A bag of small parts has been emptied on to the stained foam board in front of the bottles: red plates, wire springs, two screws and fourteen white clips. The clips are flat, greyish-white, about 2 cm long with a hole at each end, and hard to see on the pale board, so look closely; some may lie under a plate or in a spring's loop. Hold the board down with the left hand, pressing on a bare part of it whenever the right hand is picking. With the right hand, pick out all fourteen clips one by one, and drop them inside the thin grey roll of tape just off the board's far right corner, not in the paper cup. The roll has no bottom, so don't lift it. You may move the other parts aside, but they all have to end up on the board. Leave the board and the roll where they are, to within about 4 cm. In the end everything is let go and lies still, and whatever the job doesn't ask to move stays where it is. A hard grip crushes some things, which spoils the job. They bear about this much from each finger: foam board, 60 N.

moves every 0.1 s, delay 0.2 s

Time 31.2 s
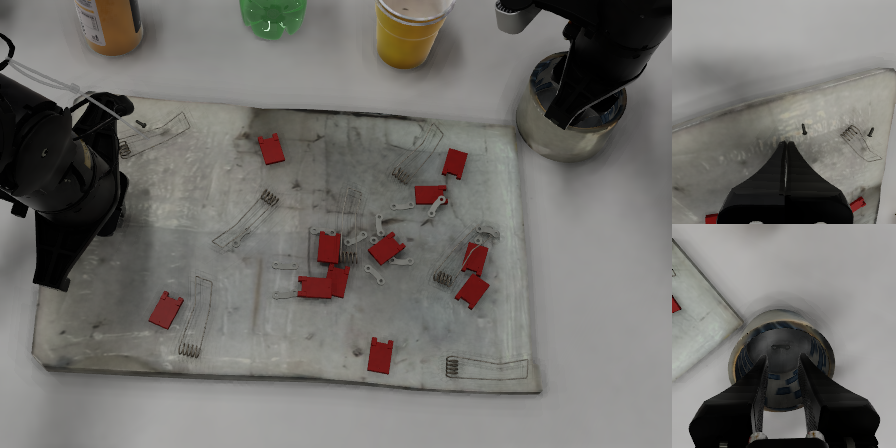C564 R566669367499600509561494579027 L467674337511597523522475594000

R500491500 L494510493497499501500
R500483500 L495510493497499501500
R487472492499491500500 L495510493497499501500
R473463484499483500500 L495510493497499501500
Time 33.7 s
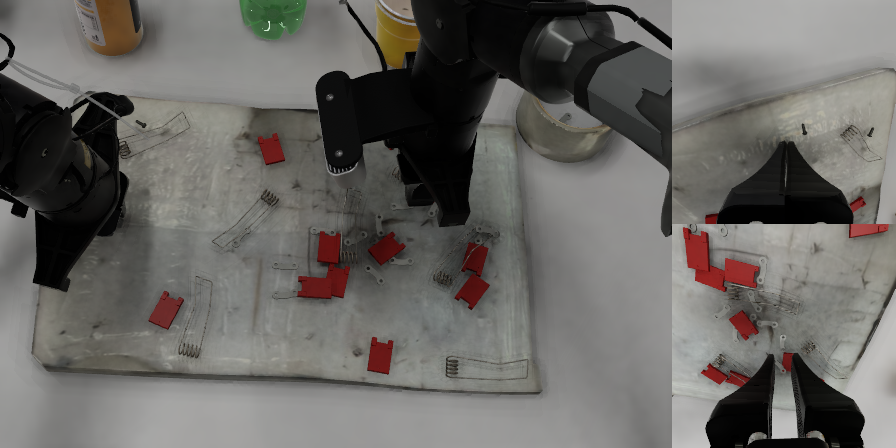C564 R530668343498600496484504599014 L467674337511597523522475594000

R495505498 L495510493497499501500
R490511497 L495510493497499501500
R492514497 L495510493497499501500
R495514498 L494510493497499501500
R499512500 L494510493497499501500
R500510501 L494510493497499501500
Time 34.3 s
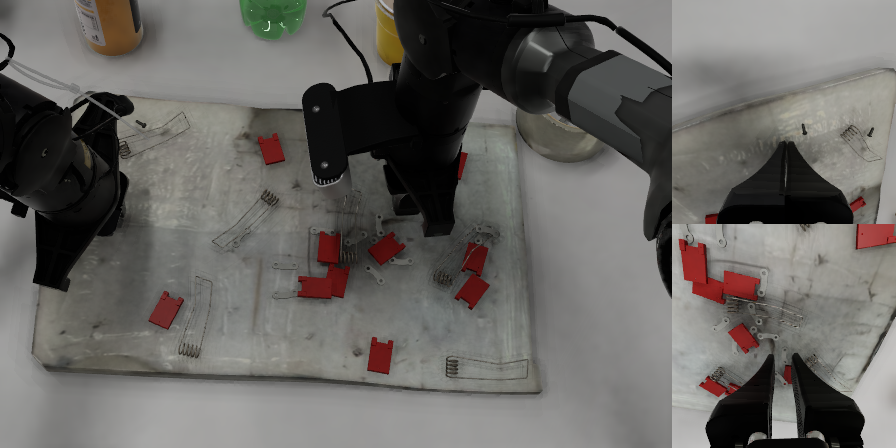C564 R527672342498600496484504599014 L467674337511597523522475594000

R500511501 L495510493497499501500
R501512500 L495510493497499501500
R501509500 L495510493497499501500
R501508500 L494510493497499501500
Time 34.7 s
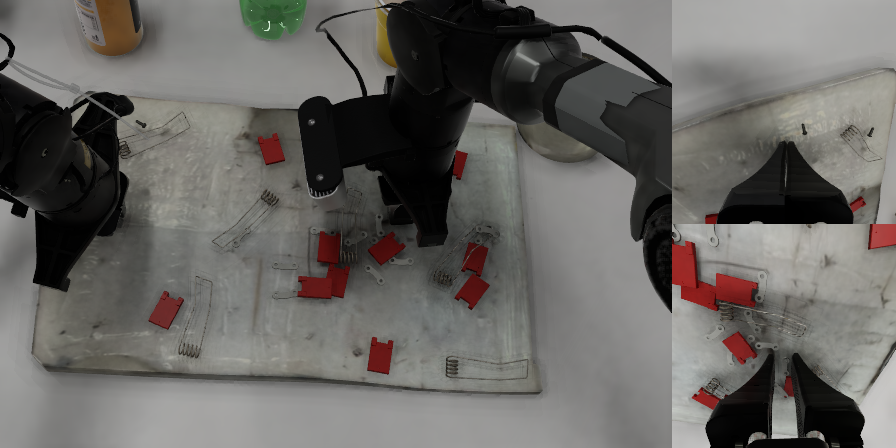C564 R527675342498600496484504599014 L467674337511597523522475594000

R501507500499501501485 L494510493497499501500
R501507500499501501485 L494511493497499501500
R500508503500500501495 L494511492496499501500
R500508503501500500495 L494511492496499501500
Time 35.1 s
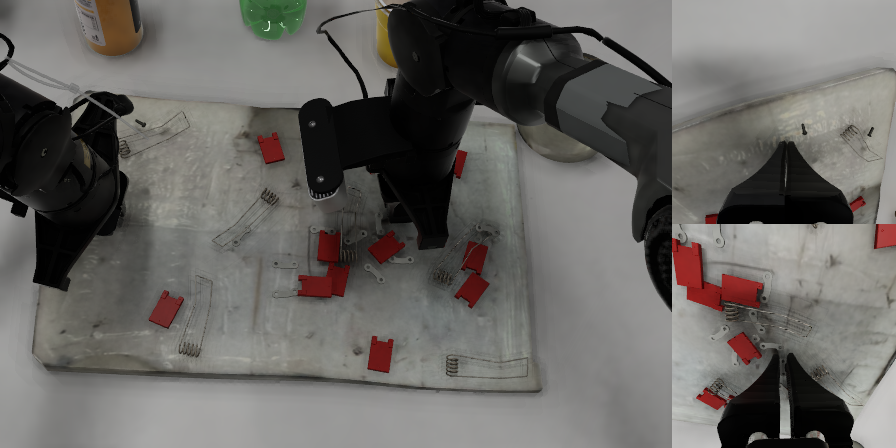C564 R527675342498600495484505599005 L467674337511597524522474594000

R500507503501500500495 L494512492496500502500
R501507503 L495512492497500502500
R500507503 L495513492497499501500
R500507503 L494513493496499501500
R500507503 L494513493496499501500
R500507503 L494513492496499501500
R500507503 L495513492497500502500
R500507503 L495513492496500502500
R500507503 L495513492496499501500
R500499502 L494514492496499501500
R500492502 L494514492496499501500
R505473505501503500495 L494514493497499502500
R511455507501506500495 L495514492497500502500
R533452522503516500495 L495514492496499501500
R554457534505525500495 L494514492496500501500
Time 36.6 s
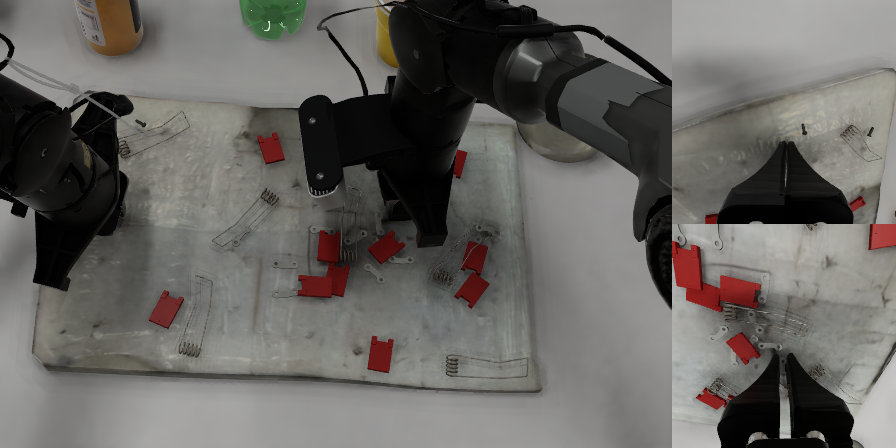C564 R527673342497600495486504599005 L467674337511596524521474594000

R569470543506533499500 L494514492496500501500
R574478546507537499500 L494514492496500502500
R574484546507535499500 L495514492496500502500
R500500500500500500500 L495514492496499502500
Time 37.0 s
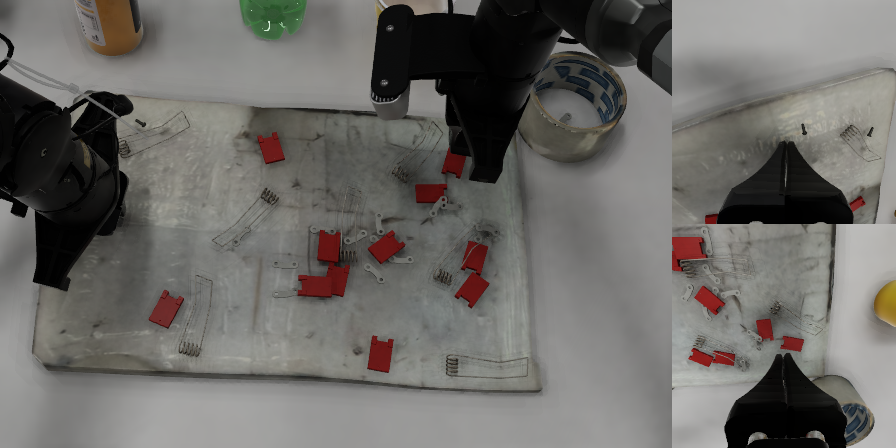C564 R542663353496600501514499599000 L467674338512596524522474594000

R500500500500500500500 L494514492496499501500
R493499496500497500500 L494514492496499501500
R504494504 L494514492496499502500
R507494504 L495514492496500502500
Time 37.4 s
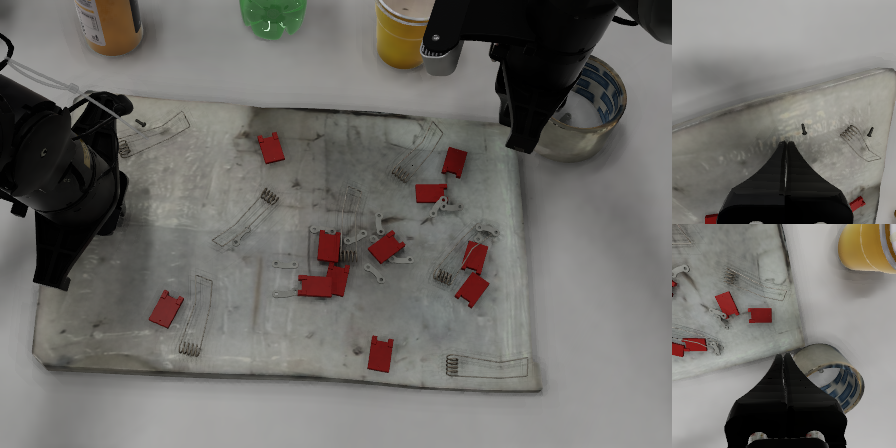C564 R549662357497600503527498596000 L467674338512596524521474594000

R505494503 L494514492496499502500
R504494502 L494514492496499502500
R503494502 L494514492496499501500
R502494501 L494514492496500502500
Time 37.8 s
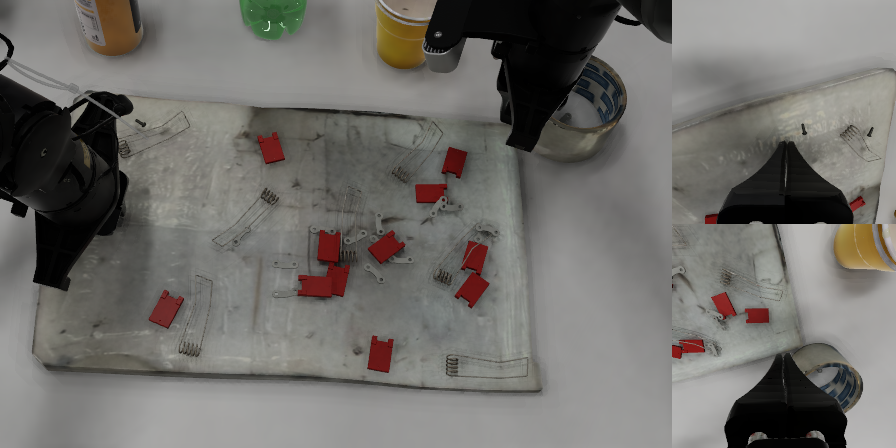C564 R550662358497600504529497596000 L467674338512596524521474594000

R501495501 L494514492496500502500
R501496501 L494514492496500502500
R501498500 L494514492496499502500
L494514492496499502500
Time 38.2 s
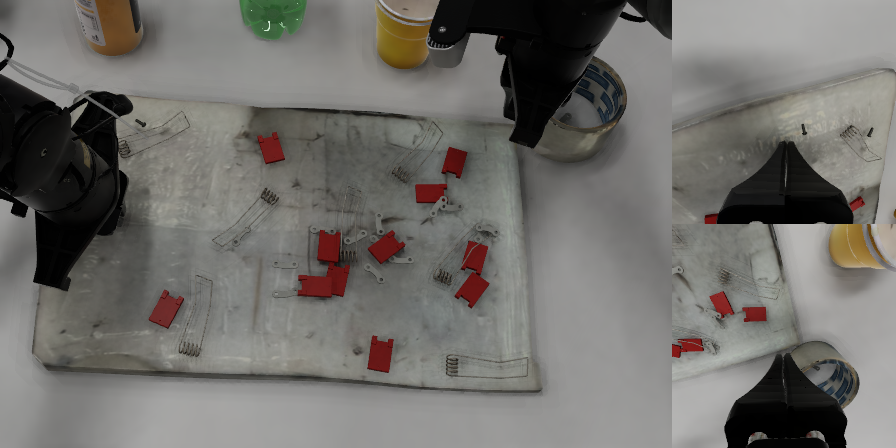C564 R550661359496600505529496596000 L467674338512596524521474594000

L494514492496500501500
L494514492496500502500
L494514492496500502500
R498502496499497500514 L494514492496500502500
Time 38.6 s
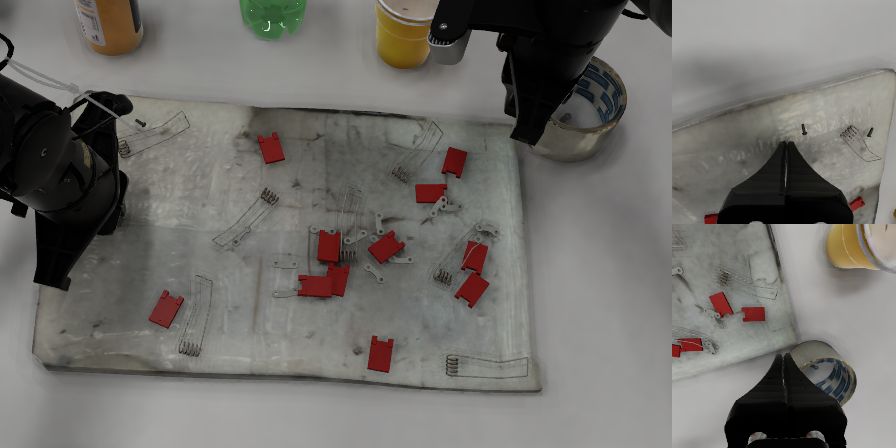C564 R550661359496600506529496596000 L467674338512596524521474594000

R497503492499496499513 L494514492496499502500
R494505484497489498510 L494514492496499501500
R491507477496482498500 L494514492496499501500
R488510472495476497500 L494514492496500502500
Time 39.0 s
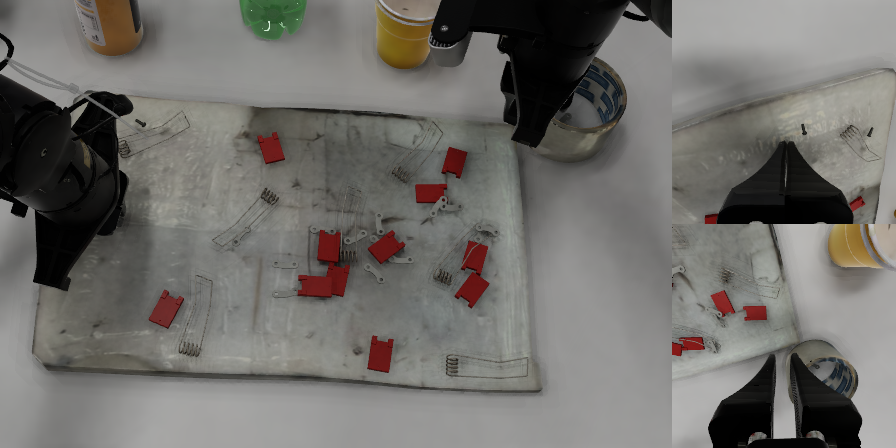C564 R550661358496600505528496596012 L467674338512596524521474594000

R486511471495472497500 L495514492496500502500
R486513475496475497500 L495514492496500502500
R487515479497479498500 L494514492496499501500
R489513486499486499500 L494514492496499501500
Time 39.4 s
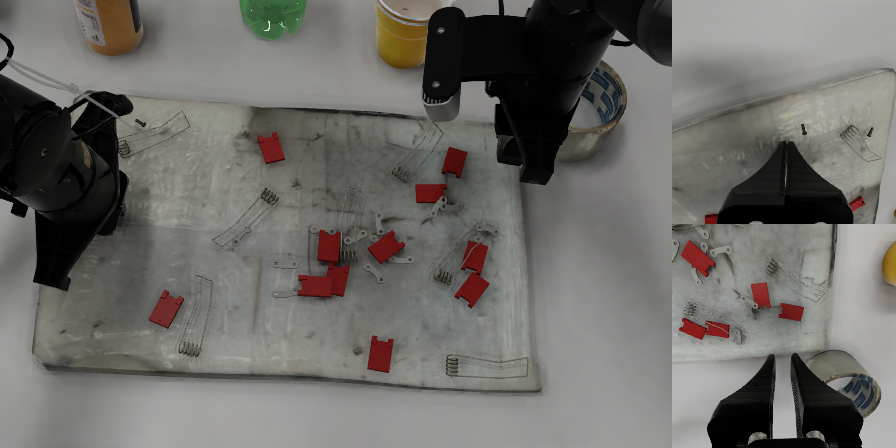C564 R548663350498600498506502600013 L467674338512596524521474594000

R491511491500492499500 L494514492496499502500
R494507496500496499500 L495514492496500502500
R496504498500497499500 L494514492496500502500
R497503498 L494514492496500502500
